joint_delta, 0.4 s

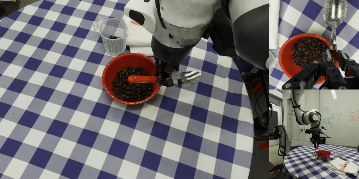R joints -1 12 2 -139 -5 155 -10, 505 14 124, 5 -2 -100, -28 96 -3, 14. Camera 543 278 564, 4 -46 -89, -100 -8 0

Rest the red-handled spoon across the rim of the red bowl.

R460651506684527462438487
